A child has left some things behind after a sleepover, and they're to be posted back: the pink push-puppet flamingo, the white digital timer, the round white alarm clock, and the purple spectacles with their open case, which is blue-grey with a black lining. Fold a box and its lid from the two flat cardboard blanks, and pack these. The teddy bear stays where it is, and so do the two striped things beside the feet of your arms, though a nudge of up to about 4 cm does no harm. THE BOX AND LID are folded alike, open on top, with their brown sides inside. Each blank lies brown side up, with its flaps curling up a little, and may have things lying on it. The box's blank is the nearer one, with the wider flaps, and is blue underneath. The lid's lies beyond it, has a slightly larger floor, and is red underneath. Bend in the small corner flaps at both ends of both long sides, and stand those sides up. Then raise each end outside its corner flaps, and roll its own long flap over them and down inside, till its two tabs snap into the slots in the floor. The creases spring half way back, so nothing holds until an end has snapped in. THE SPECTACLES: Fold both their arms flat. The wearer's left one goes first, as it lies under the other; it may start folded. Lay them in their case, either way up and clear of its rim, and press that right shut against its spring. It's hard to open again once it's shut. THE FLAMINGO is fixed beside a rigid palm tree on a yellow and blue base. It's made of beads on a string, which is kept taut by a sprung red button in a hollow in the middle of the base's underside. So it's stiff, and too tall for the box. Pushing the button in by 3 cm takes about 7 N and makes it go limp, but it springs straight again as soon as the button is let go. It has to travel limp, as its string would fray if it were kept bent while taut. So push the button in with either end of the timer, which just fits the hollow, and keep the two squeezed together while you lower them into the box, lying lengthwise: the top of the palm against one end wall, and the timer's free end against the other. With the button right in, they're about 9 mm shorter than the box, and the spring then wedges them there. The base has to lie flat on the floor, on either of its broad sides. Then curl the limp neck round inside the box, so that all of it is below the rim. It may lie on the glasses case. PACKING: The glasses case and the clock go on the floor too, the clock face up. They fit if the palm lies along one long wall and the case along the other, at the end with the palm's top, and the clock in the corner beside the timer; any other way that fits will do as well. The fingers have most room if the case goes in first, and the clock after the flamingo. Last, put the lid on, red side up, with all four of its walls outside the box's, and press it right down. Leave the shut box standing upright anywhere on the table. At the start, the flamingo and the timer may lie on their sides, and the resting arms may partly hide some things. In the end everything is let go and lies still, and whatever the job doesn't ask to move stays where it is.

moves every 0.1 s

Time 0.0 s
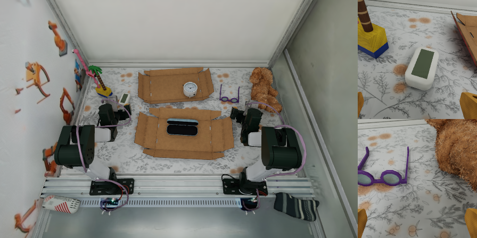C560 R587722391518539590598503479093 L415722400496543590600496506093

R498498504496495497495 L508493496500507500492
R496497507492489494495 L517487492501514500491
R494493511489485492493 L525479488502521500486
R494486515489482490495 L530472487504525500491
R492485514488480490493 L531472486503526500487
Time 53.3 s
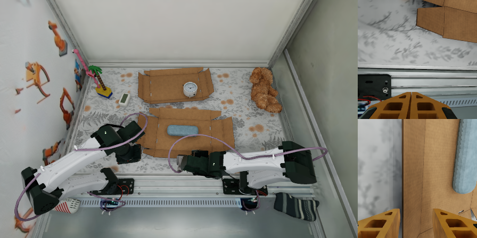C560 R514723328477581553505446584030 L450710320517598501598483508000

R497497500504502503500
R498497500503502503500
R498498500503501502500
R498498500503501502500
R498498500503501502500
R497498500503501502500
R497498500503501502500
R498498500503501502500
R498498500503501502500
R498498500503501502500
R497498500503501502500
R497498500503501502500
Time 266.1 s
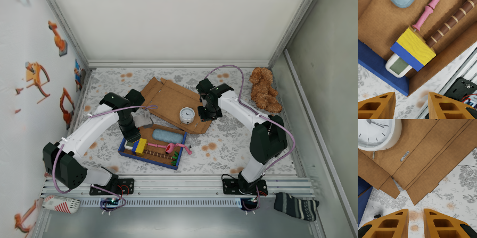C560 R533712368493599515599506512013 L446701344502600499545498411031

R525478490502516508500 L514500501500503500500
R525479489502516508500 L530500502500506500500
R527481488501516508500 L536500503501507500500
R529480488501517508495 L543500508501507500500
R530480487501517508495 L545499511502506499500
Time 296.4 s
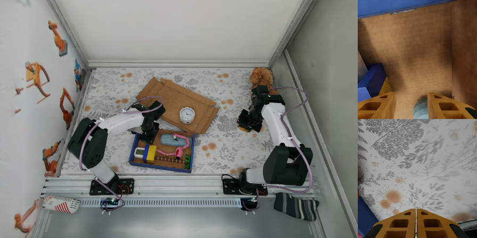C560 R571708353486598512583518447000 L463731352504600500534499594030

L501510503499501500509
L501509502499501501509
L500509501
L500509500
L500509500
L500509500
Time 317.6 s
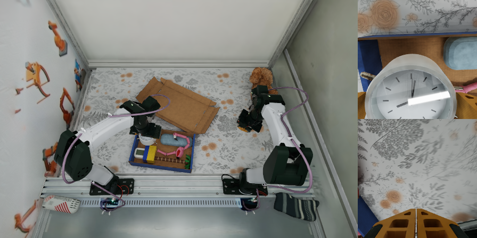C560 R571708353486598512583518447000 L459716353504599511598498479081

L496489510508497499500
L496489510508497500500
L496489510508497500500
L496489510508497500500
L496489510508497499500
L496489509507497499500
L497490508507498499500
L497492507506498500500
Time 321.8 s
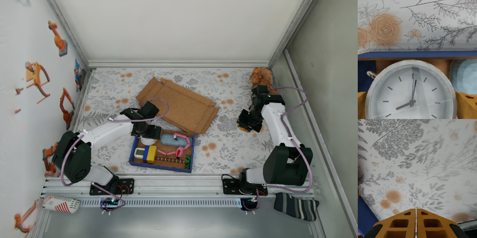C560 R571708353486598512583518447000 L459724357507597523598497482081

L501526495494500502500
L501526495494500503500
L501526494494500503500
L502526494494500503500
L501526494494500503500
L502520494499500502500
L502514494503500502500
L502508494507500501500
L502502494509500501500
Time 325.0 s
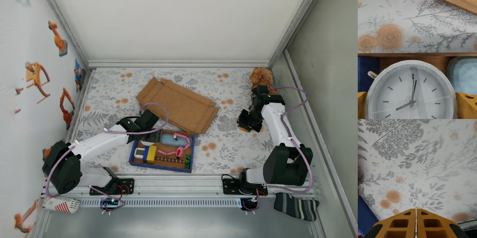C560 R571708353486598512583518447000 L459721356508591540598500482081

L501501505
L501509504
L501514503
L500519502
L499516502
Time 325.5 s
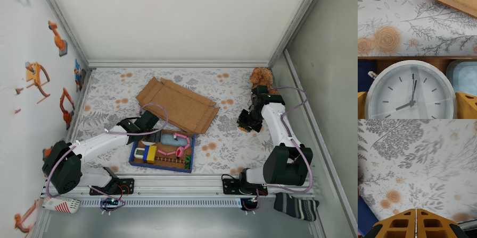C560 R571708353486598512583518447000 L460722357509590542598499482081

L499517501
L500519499498501502500
L500520498498501502500
L499522497497500503500
L498524496496501503500
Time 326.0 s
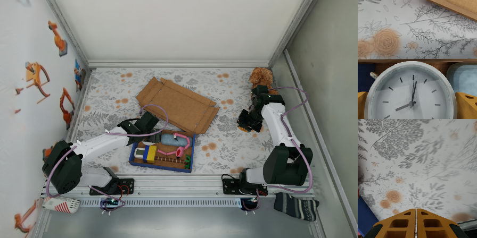C560 R571708353486598512583518447000 L460723358509589545598499482081

L498526496496501503500
L498526495495501503500
L497526494494501503500
L497526493493501503500
L496526493493501504500
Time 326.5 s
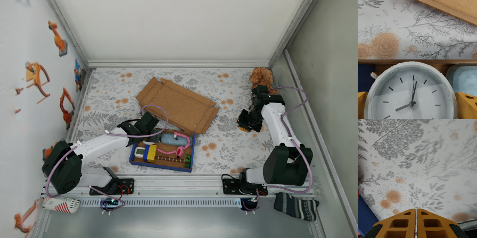C560 R571708353486598512583518447000 L460723358510588547598498482081

L496526492492501504500
L496526492492501504500
L496526492492501504500
L497526492492501504500
L494527488490501505500
L490528484487501507500
L487529480485502509500
L485530476483502510500
L485530475483502510500
L486531477483502510500
L486534477483502509500
L486536477483502509500
L486538477484502509500
L486540477484502509500
L485542476484502509500
L485542476484502509500
L485541476484502509500
L485541476484502509500
L485541476484502509500
L485541476484502509500
L485541476484502509500
L485541476484502509500
L485541476484502509500
R493500498501495500514 L487527480486502508500
R485499496501490499508 L489512483487502507500
R479499494502485499500 L492499487489502506500
R484499494502487499500 L493499488489501506500
R486498493502488499500 L496486493492501504500
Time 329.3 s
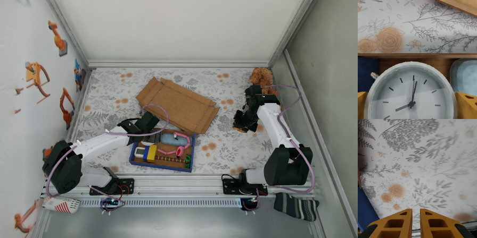C560 R566708353485598511588519457006 L459723357506590543598502482081

R485498492502487499500 L501473499496501501500
R481498490503484499500 L505461504499501499500
R486499491502487499500 L504467503
R484499490502485499510 L489477508
R480499490502482498510 L474485514497500501500
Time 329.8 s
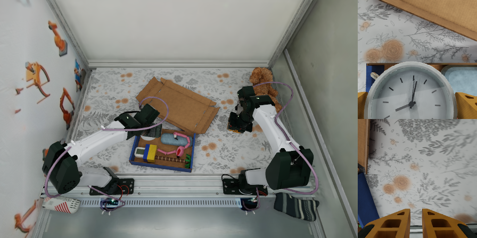C560 R559707351483598511595519474013 L459712360507589544599501484081

R481499490502483498506 L473489514497501501500
R480498489503482498506 L475486517498504500500
R479498489504481498506 L478483520498506499500
R482498490503483499500 L483484517498507498500
R481498491503482498506 L481485519499507499500
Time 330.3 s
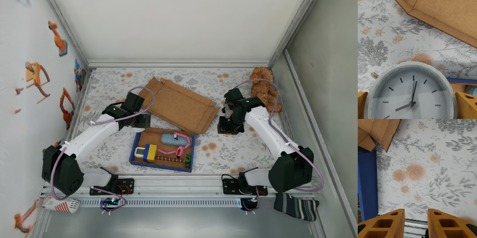C560 R549707348481598509598519497022 L446708369503589545599502489081

R480498492504481498506 L481488519497508499500
R482498493504484498500 L485490516497507499500
R481497495504483499507 L480494517497503499500
R480496496504483499507 L476502515496500499500
R480495497504483499500 L476504513496498498500
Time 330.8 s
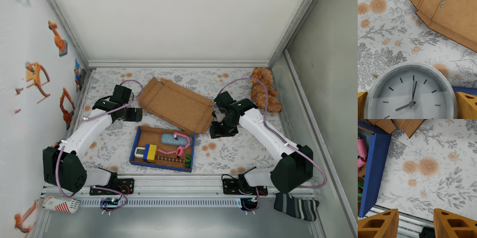C560 R542707344481598506597518517032 L437706375503589545599502490081

R478495498505482499506 L472503516497496498500
R477495499505482499506 L472501519499495498500
R479496499504483499500 L475500520499496497500
R477496500505482499506 L473500522500495497500
R476495500505481499506 L471499525501495497500
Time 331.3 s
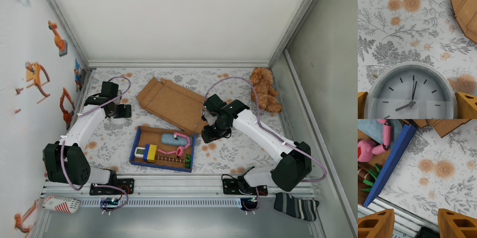C560 R532705341480598504590517541042 L422708380494591542600504506081

R477496500505483499500 L474499524502495497500
R475496500505482499506 L472499525502495497500
R474496500505482499506 L471499526502495497500
R476496501505483499500 L473498526502495497500
R469498501505484499508 L485497521502499497500
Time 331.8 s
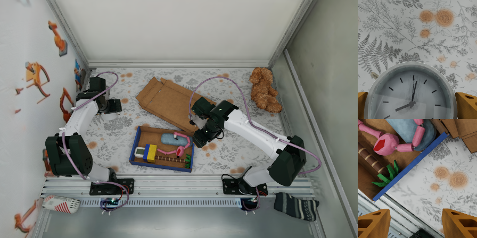C560 R523705338480598502578514561050 L409709385488591541598504519081

R463501501506485499508 L497497515502502497500
R457502501505485500500 L502497512502504497500
R454503501506486500508 L503498511502504497500
R452502503506486501508 L503498511502504497500
R452502502506486501500 L502498511502504497500
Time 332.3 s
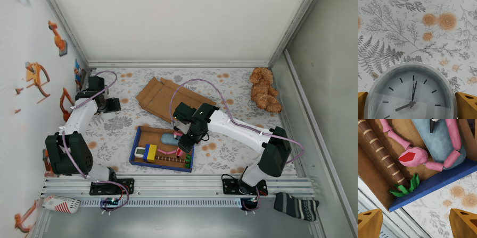C560 R508706336482598501565511575063 L408709386488590541598504520081

R452502502506486501508 L503498510502504497500
R452503501506486501508 L503498510501504497500
R453503501506486501500 L503498510501504497500
R452504500506485501508 L503498510501504497500
R452505500506485500508 L503498510501504497500
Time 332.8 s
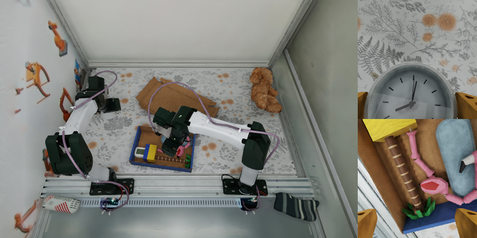C560 R490707335482598501550508586076 L408709386488590541598504520081

R454505499505485500500 L503498510501504497500
R455506498505485499507 L503498510501504497500
R457506497505485498507 L502499508501503497500
R459507496505485498500 L501500505
R461509494504484496508 L500500502
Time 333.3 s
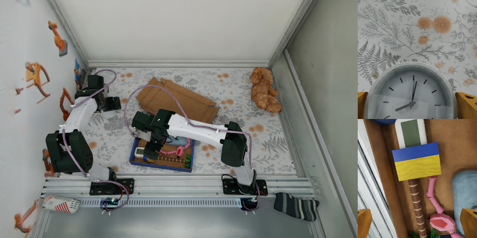C560 R470708334479598503533504594086 L409709388491590542599502517081

R462510494504484495508 L500500502
R463510494504485495500 L500500502
R471517496503489497500 L500500502
R479521499503493498500 L500500502
R484523502502497499500 L500500502
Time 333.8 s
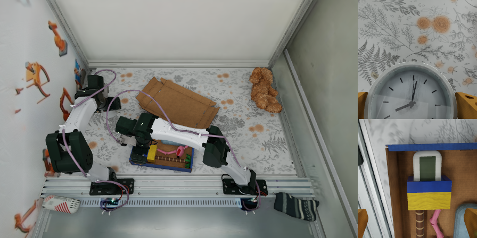C560 R456711332479598503520502598091 L409709388492590542599501517081

R486518504 L500500502
R484515504503498501500
R481513504503499503500
R479513504503499504500
R480514503503499504500
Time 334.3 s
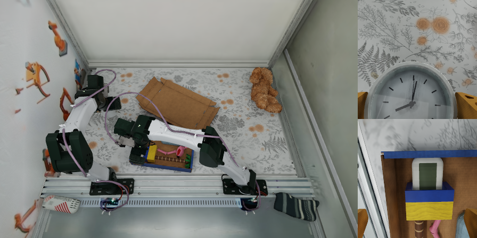C560 R454715333479598503519501598092 L409709389492590542599501517081

R481513503503499504500
R481512503503499504500
R481513503503499503500
R482515503502499502500
R484512503502499502500
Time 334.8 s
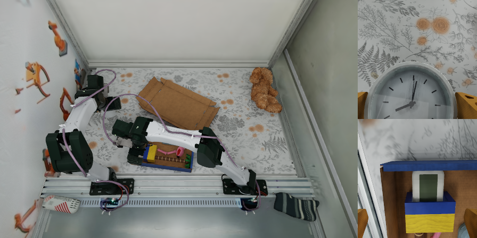C560 R450717334477597504519501598092 L409709389492590542599501517081

R487509502502499502500
R489506502502499502500
R489506502502499502500
R490506502502499502500
R490507502502499502500
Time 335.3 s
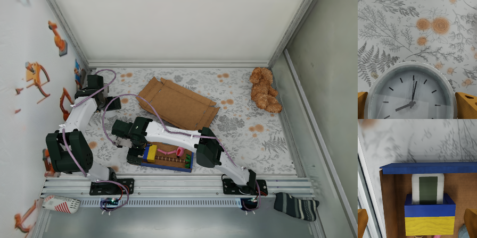C560 R450718334477597504519501598092 L409709389492590542599501517081

R490507502
R491507501
R491507501
R491507501
R492508501
R492508501
R492508501
R492508501
R492508501
R492508501
R493508501
R492508501
R492508501
R493508501
R492508501
R492508501
R492508501
R492508501
R493508501
R492508501
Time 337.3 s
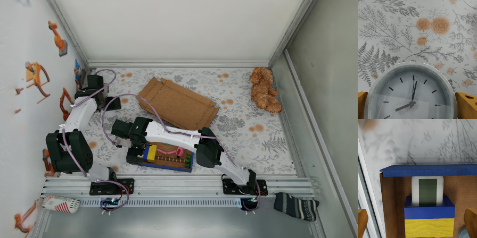C560 R449717334475597504519501598092 L409709389492590542599501517081

R493508501
R494508501
R494507501
R494507501
R494517500501500498500
R494526499501500496500
R494534499500500495500
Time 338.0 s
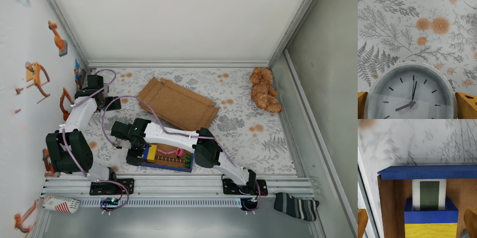C560 R449721333478597504518500598092 L409709389492590542599501517081

R494534500500500495500
R494525501
R493519504
R493515506
R495514506
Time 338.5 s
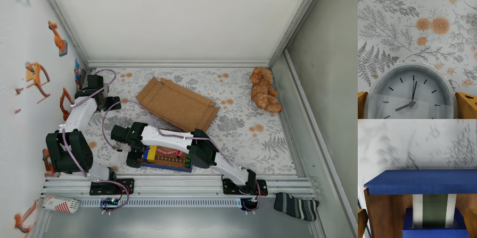C560 R448728333480598503518501598092 L409709389492590542599501517081

R498518505501500498500
R500521504500500496500
R501523503500500496500
R500521503500500496500
R499516503
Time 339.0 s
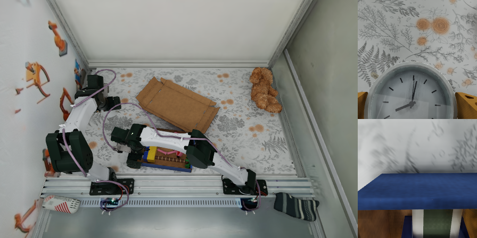C560 R448732333483598502518501598092 L409709389492590542599501517081

R499516504500500497500
R499513504
R499510503
R501507502
R501506502
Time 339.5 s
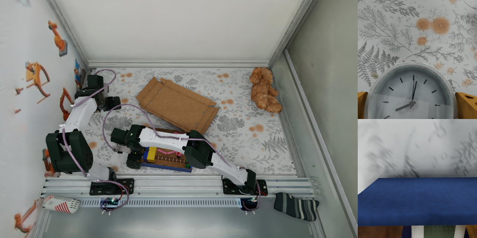C560 R447734334483599502518501598092 L409709389492590542599501517081

R501506503
R501506503
R501506502
R501506502
R501506502
R501506503
R501506502
R501506502
R501506502
R501506503
R501506503
R501506502
R501506502
R501506502
R501506503
R501506503
R501506503
R501506502
R501506502
R501506502
R501506502
R501506502
R501506502501500498494
R501506503501500498494
R501506503
R501506503
R501507502
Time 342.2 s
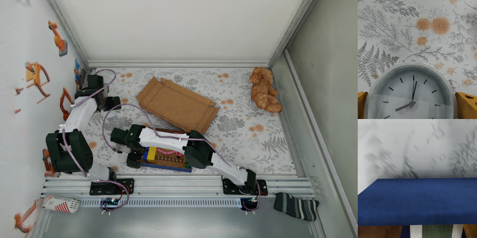C560 R447734334483599503518500598087 L409709389492590542599501517081

R501507502
R501507502500500499493
R501507503500500498493
R502507502
R502507501
R501507501
R501507502
R501507502500500499491
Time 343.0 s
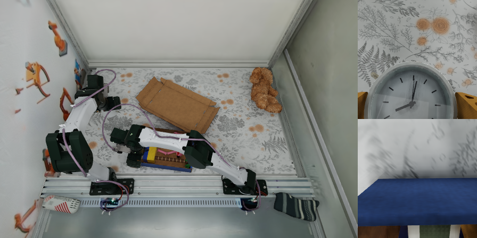C560 R447734334483599503518500598080 L409709389492590542599501517081

R501507502500500499491
R501507502500500498494
R502507502
R502507502
R501507502
R501507502
R501507502
R501507502
R501507502
R501507502
R502507502
R501507502
R502507503
R502507503
R502507502
R502507502
R502507502
R502507502
R502507502
R502507502
R501507502
R501507502
R501507502
R501507502
R501507502
